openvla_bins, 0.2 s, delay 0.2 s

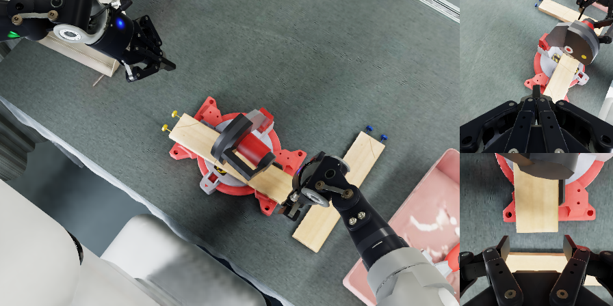R 132 77 1030, -13 18 98, 55 -81 22, 70. L -114 -161 942, 62 28 73, -8 95 -30, 0. Camera 1102, 0 -29 -96

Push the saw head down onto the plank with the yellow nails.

146 134 115 128 135 132 171 149 139 125 128 128 128 0
